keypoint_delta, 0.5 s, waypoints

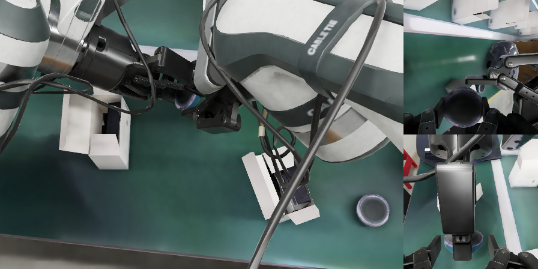R -12 653 256, -60 79 9, 14 0 99, 69. L -18 659 255, 78 61 -11, 61 -79 -9, 54. Camera 852, 0 96 28, 100 0 0

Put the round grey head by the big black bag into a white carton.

R500500500507499556491500444 L499500501479528504520474498
